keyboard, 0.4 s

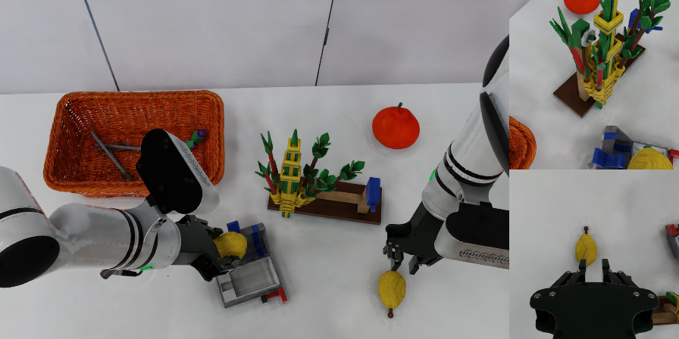R 209 638 217, -11 97 -20, -98 -8 17, 18. L -45 609 229, 43 86 28, 52 2 -85, 39. Camera 764, 0 87 50, 100 0 0

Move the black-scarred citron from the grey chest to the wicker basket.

R> x1 L> a23 r19 w43 q8 l1 x39
